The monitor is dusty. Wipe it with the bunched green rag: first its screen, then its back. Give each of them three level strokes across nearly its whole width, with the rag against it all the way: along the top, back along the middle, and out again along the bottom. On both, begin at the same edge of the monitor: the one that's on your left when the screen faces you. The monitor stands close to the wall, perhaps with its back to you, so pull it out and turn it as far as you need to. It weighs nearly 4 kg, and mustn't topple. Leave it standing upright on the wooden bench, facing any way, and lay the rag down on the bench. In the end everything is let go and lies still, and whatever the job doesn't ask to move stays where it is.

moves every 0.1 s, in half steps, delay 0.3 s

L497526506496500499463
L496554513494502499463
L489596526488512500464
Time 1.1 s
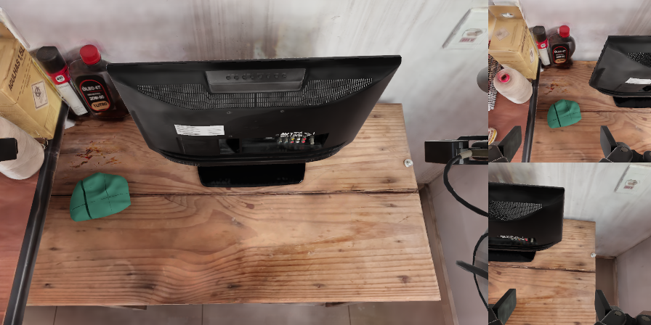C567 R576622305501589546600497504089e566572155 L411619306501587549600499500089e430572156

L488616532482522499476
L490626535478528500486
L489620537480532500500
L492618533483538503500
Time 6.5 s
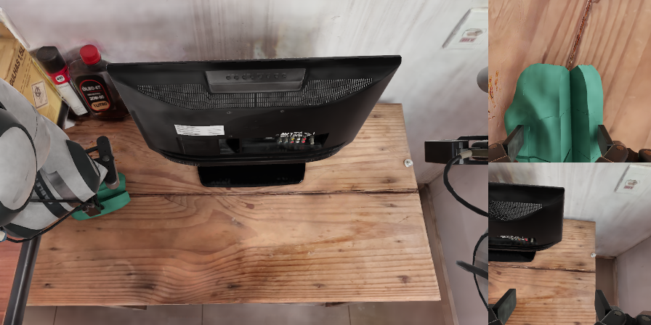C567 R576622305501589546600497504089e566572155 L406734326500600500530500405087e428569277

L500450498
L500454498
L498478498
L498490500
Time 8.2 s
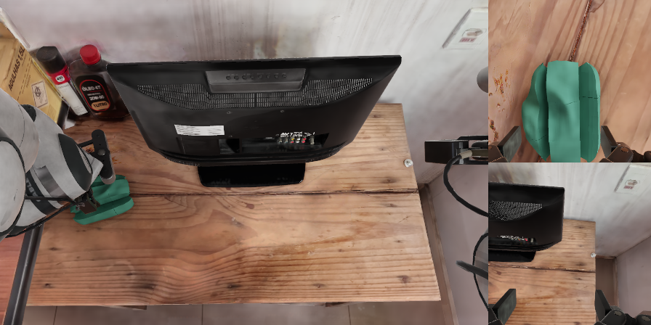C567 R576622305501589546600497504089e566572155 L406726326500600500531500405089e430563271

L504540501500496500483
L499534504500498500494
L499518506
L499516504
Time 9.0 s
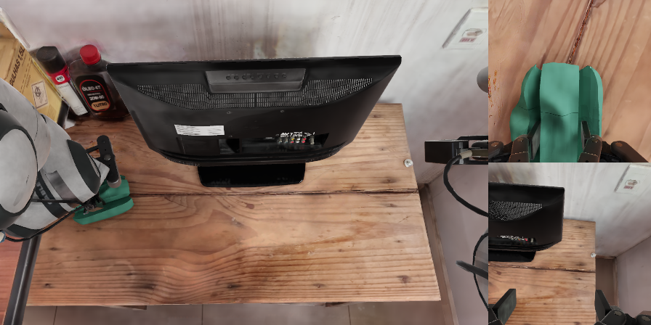C567 R576622305501589546600497504089e566572155 L407733325500600499534499406049e429568276

hold
hold
hold
hold
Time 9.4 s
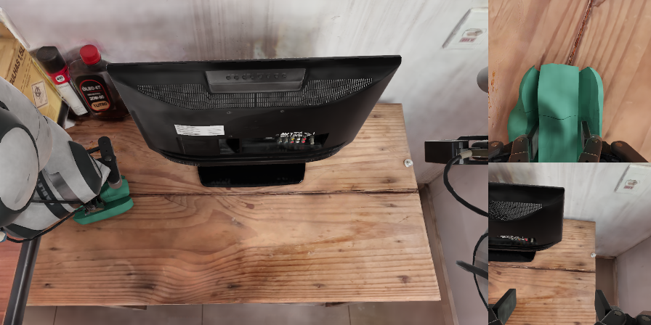C567 R576622305501589546600497504089e566572155 L407734325500600499534499406049e428569277

hold
hold
hold
hold
L500498500500500500460
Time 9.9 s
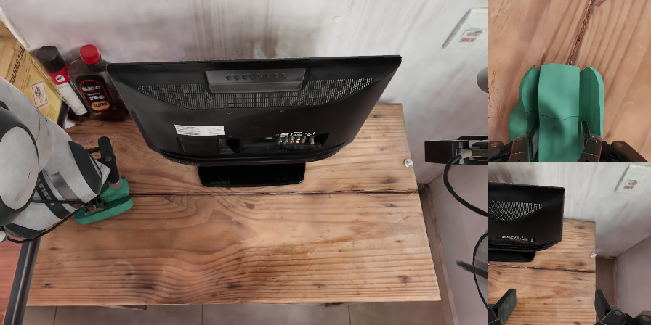C567 R576622305501589546600497504089e566572155 L407734326500600500534499406049e428569277

L500498500500500500460
L500498500500500500460
L500500500500500500464
L500500498500500500469
L500498498500500500469
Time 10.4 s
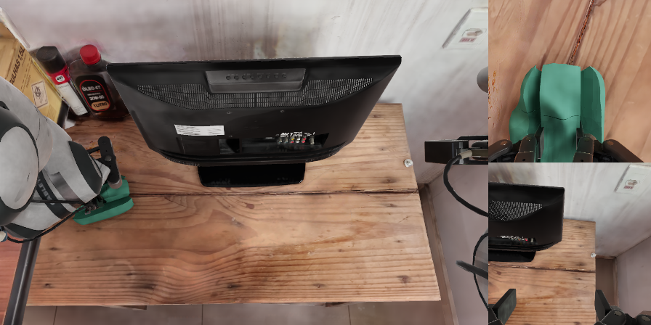C567 R576622305501589546600497504089e566572155 L407734326500600500533500406034e428569277

L505474497502504500469
L509448496504508499490
L533416484507520495490
L554404469509532494490
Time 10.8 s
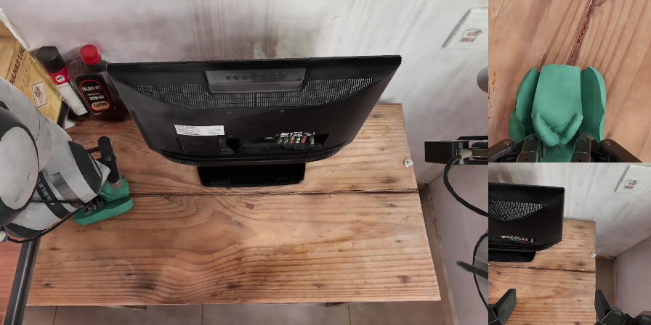C567 R576622305501589546600497504089e566572155 L407734326500600500533500406032e428568276

L577414457511532494490
L588432453511530496490
L596452452508526499490
L600456453506522499490
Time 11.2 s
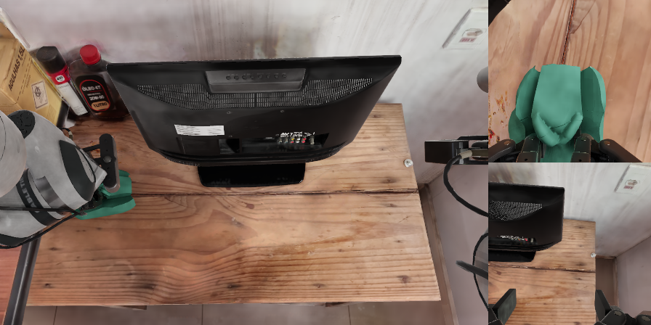C567 R576622305501589546600497504089e566572155 L415717322504600506516505401031e428556261

L603462449504518501490
L599466449502516500490
L599478445499510504490
L600486443497506504490
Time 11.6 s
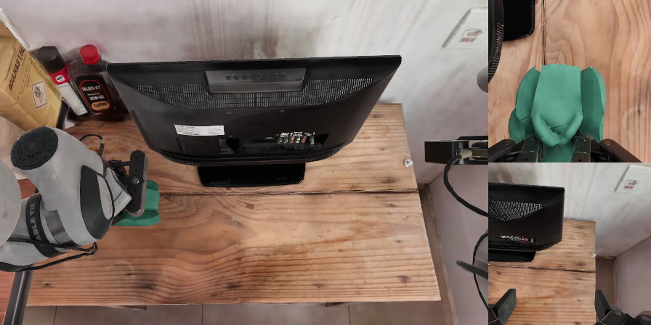C567 R576622305501589546600497504089e566572155 L436706312507599510497510401031e429548244

L599504439495502505490
L595518436493498505490
L585546434491494506490
L576564439491490506490
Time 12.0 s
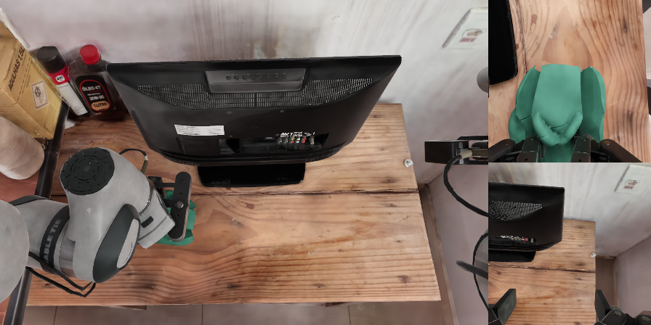C567 R576622305501589546600497504089e566572155 L457703300506599509489509401031e431545234

L557576455493488503490
L543576467496490501490
L521568484498492502490
L513560494497492504490
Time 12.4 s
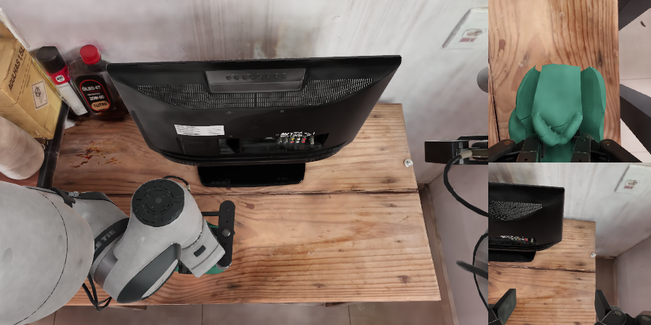C567 R576622305501589546600497504089e566572155 L474712286502600502494502400031e439549241

L506546503
L501538504
L500528502
L502524500
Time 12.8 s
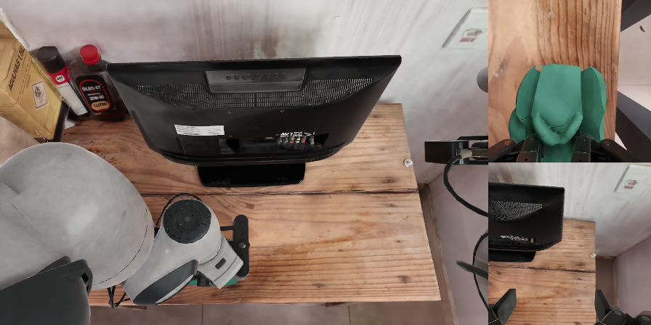C567 R576622305501589546600497504089e566572155 L479726282500600499500499400031e452557254

L502516502
L502512502
L502506502
hold
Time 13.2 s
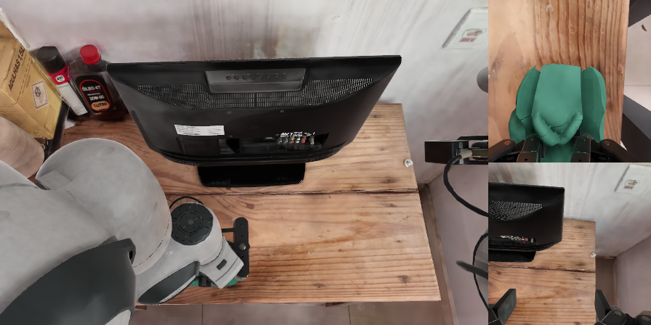C567 R576622305501589546600497504089e566572155 L478732282500600499500499400031e456562258

hold
hold
hold
R521512510494512509500 L500500500500500500540
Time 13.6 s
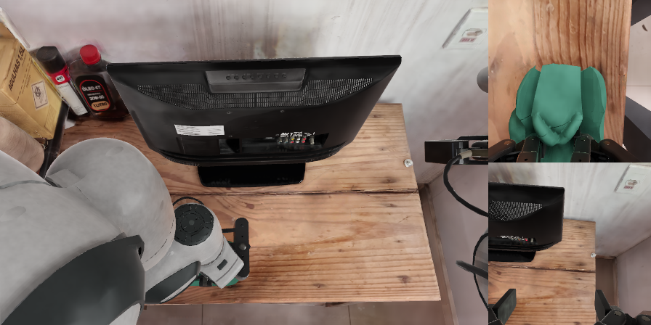C567 R576622305501589546600497504089e565571156 L479733283500600500500500400031e457563259

R541524520489524518500 L500498500500500500540
R564540540478536531500 L500500500500500500540
R567546555472546540500 L500502500500500500537
R560548564468546543500 L496476501502496502527
R547544565468544543500 L493450503503492505517
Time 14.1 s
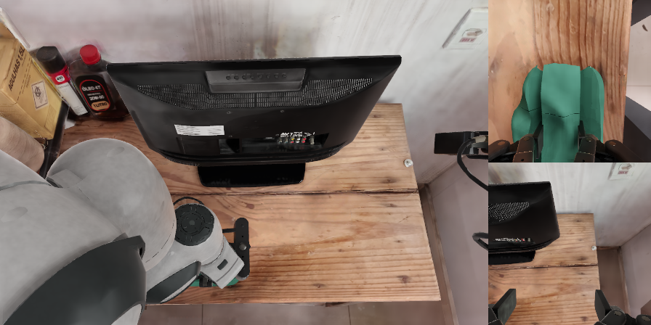C567 R582626307498592540599507490089e565565163 L479733283500600500500500400045e457563258

R528540568470542543500 L484420501494468509507
R521542573469540545500 L474414499484446511500
R506544578467540545500 L462412507478436508500
R497540583466538545500 L458414507477432506500
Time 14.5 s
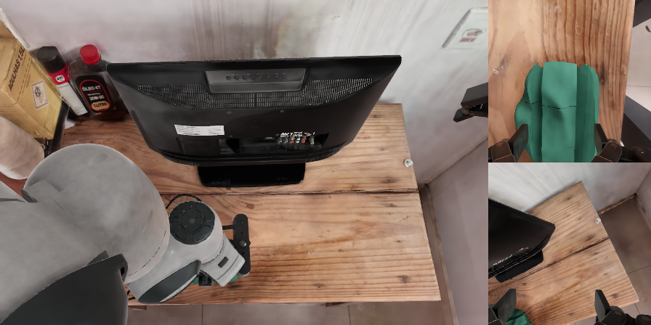C567 R594637319479595522583529453089e570548194 L478727283498600500508500400077e454558253

R480538586466538545500 L455416502475432502500
R476536589463538546500 L452416508476432498500
R470540588461536546500 L445420512477432492500
R468542590459536545500 L443424510477432490500
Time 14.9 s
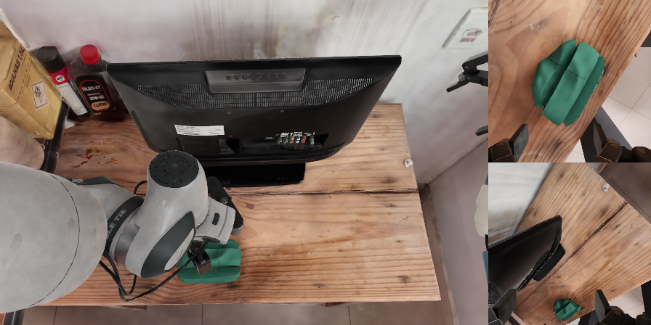C567 R594647335453588510552536422089e574545229 L470709285496599483555488417077e438548239

R464540575463530538500 L445426512480434488500
R462536562468524533500 L445428514480438486500
R467524539476518522500 L445430521479440484500
R471520523483512515500 L445432525479440482500
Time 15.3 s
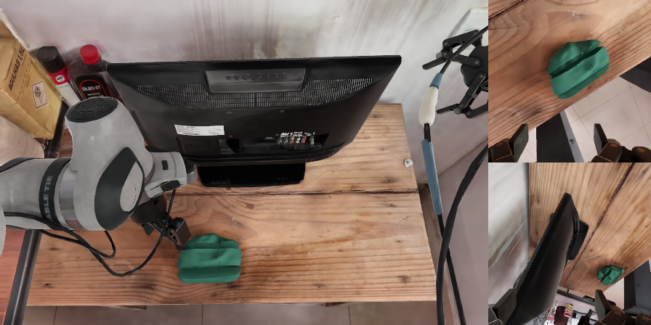C567 R587657352428570503517521404089e576557260 L458692288515594470588473460077e427544228

R484506507491506506500 L449434535479442480500
R495498505 L452436538480442478500
R504496503 L455440547478444476500
L458444553476448473500
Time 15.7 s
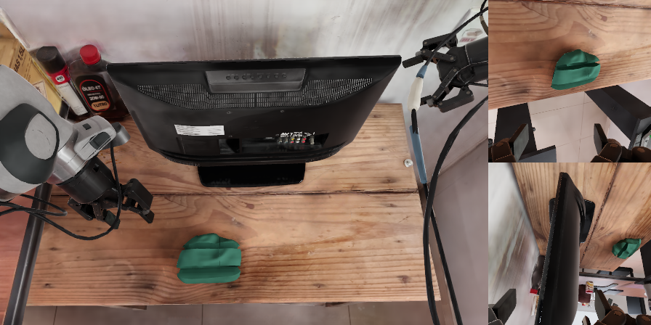C567 R581663359419558501503506400089e578566272 L447678293541586469591460508077e420543222

L462448564475450471500
L464450573473450471500
L467454583471452470500
L470456588469454470500
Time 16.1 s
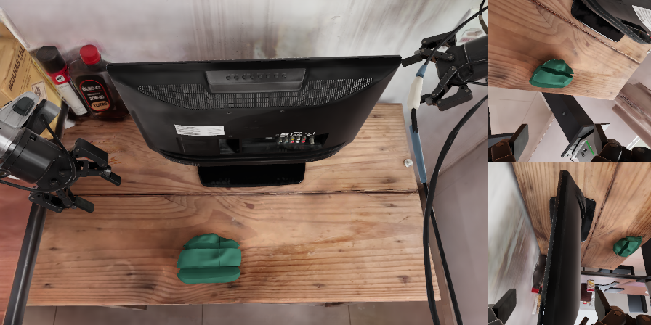C567 R580663360419558501502505400089e578566272 L437665304567572480569450552077e417544226

L476460601465456467500
L477462606461458467500
L480464612457462466500
L483462617453466467500
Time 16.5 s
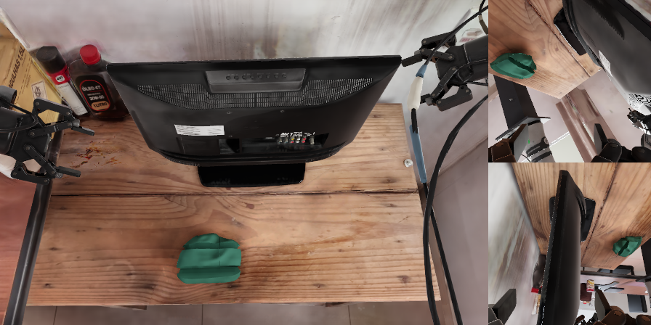C567 R580663360419558501502505400089e578566272 L430656322585552494533455583077e414548242

L493468604458478472500
L500474587465488477500
L514484555480500486500
L523492533494508491500
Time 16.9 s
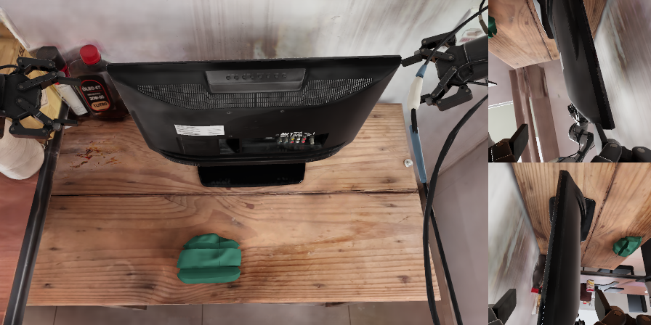C567 R580663360419558501502505400089e578566272 L426649346595530507499482598077e411557260

L516496511499506496500
L501498504
L494496497
L498496498
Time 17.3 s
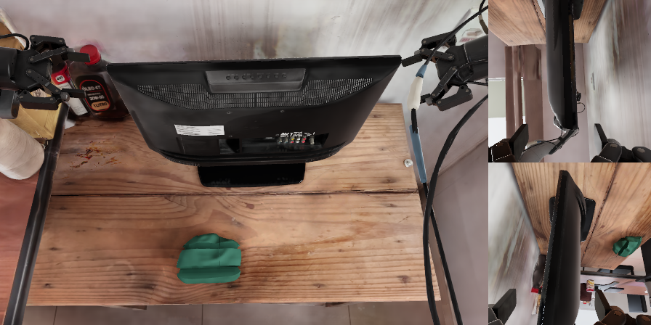C567 R580663360419558501502505400089e578566272 L430647357597522503498495600077e410564270

L503498496
hold
hold
hold
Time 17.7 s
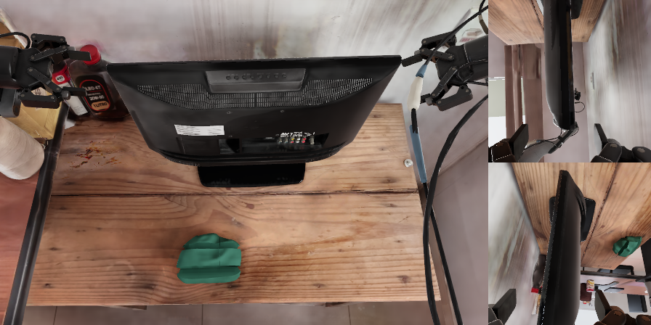C567 R580663360419558501502505400089e578566272 L430647357598522503498494600077e410564270

hold
hold
R486514501500500500475 L518506501498500500488
R471526503500500500475 L536512504498500500488
R459536505500500500479 L548514507500498500490
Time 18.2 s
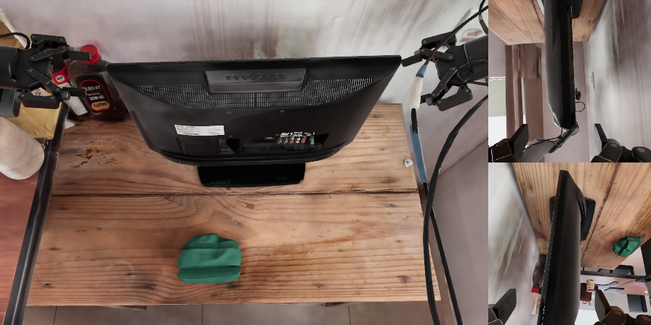C567 R580663360419558501502505400089e578566272 L430646357598522503498494600077e410564270

R459532505500502500489 L548510507
R469522503 L536508502
R476516500 L528508503
R482510501 L519506506
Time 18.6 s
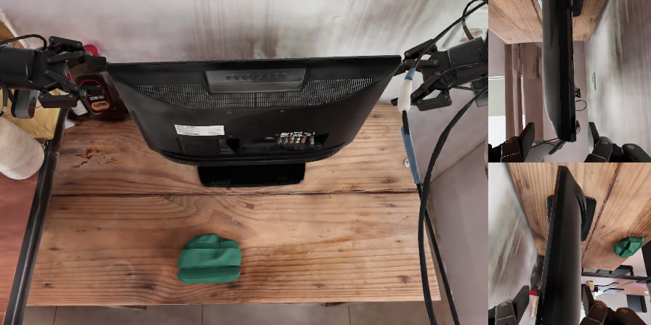C567 R574668360419558500503504400065e577567273 L437648357598521503498495600065e412564270

R484510501 L516504503
R490508500 L512502502
R492506501 L509502504
R496502501 L505502505
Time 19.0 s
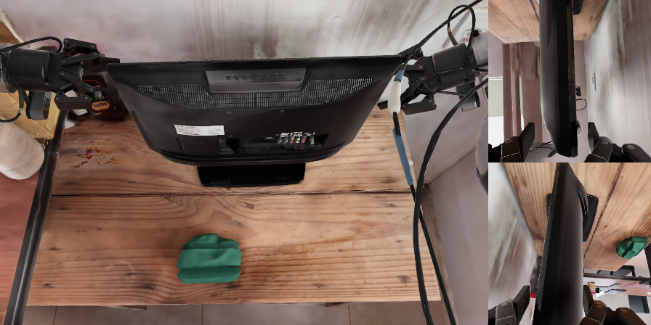C567 R569671360419558500503504400064e575566273 L442650357598521503498495600065e413563269

hold
hold
hold
R500498500502500500460 L500500502500500500460
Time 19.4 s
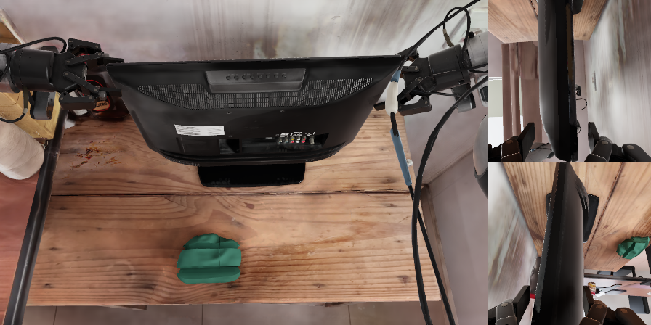C567 R568672360419558500502504400064e575566274 L444650357598521503498495600065e414562269

R500496500502500500460 L500498500500500500460
R500500500500500500460 L500498500500500500460
R500502498500500500460 L500500500500500500460
R500502498500500500460 L500500500500500500460
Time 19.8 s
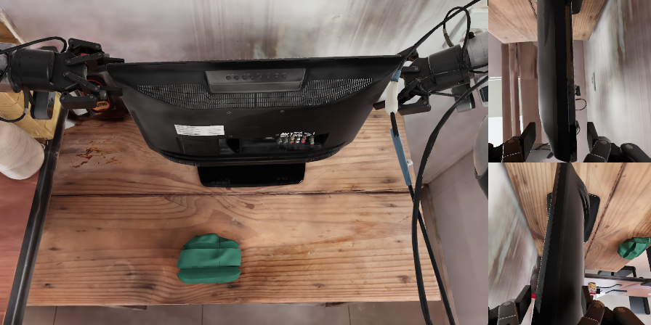C567 R568672361418558501502505400056e575566273 L444650358598521504498495600057e414562269

R499504496500498500462 L500500500500500500464
R499504496500498500462 L500500500500500500464
R499504496500498500462 L500500500500500500464
R499504496
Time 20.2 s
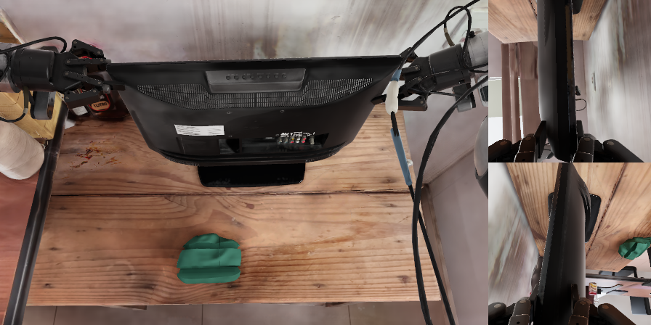C567 R568672361419558502502505400038e574566273 L444650358598521504498495600037e414562269

R499504496
R499504496
R499504496
R499504496
R499504496
R499504496
R499504496
R499504496
R499496496 L500494500
R499490496 L500486500
R499478494 L500476498
R497468491 L498464498
R495460483 L496458489
R492454476 L495450481
R489456461499504504490 L492454464497500493490
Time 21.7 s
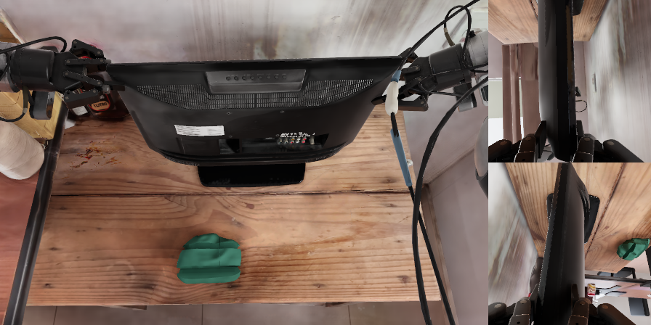C567 R568672360419559501503505400037e574565272 L444650357597523503498495600037e414562268

R487462447 L490460454497500493490
R485470436 L486468443497500493490
R483470436499504504490 L486468441499500494490
R487470457 L491466460499500494490
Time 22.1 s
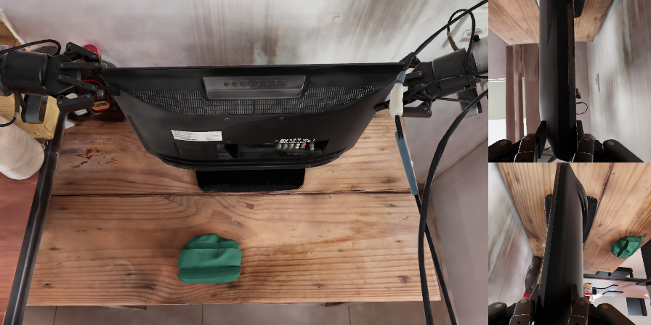C567 R567669353420560500503504400036e573561267 L443647351597524502499495600037e414558264

R489470457 L491466460499500494490
R489472459 L491468460501500494490
R488474463 L492470464499500494490
R491474472499504504490 L493470472499498494490
